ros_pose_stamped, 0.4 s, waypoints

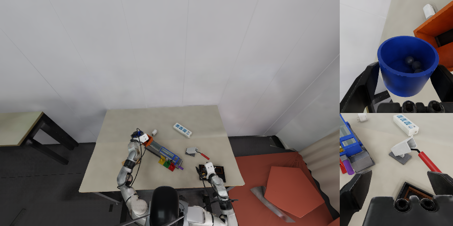R 290 -222 132, 79 38 -47, 43 -90 -1, 81. L 470 238 213, 82 10 -56, -49 -39 -78, 66. Camera -47 -39 1093, 65 4 -76, 3 -100 -3
right_pose: {position: {x: 0.2896, y: -0.2224, z: 0.1322}, orientation: {x: -0.837, y: -0.188, z: -0.500, w: 0.116}}
right_gripper: {position: 0.0806}
left_pose: {position: {x: 0.4701, y: 0.2381, z: 0.2135}, orientation: {x: -0.749, y: 0.470, z: -0.364, w: 0.292}}
left_gripper: {position: 0.0659}

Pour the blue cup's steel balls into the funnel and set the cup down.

right_pose: {position: {x: 0.2895, y: -0.2224, z: 0.1320}, orientation: {x: -0.837, y: -0.188, z: -0.500, w: 0.116}}
right_gripper: {position: 0.0804}
left_pose: {position: {x: 0.4690, y: 0.2332, z: 0.2128}, orientation: {x: -0.707, y: 0.515, z: -0.291, w: 0.388}}
left_gripper: {position: 0.0251}
